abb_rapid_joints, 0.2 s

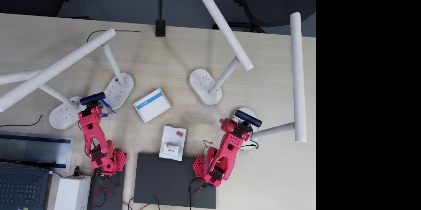R joints 25 -46 45 69 92, 148 -257 101, 33 -17 -93, -44 -90 1, 40. L joints -24 -27 37 70 -10, 155 260 81, 14 8 -99, -97 -20 -15, 14. Camera -1 1 885, 26 2 -97, 7 -100 -1
T_ROB_R: MoveAbsJ [25.2,-45.9,44.6,69.2,91.7], vmax, fine, tool0;
T_ROB_R: g_MoveTo 39.8;
T_ROB_L: MoveAbsJ [-24.1,-26.6,37.1,70.0,-9.8], vmax, fine, tool0;
T_ROB_L: g_MoveTo 13.9;

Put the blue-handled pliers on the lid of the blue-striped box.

T_ROB_R: g_MoveTo 39.9;
T_ROB_L: MoveAbsJ [-4.7,-10.7,21.5,72.8,-5.8], vmax, fine, tool0;
T_ROB_L: g_MoveTo 0.0;
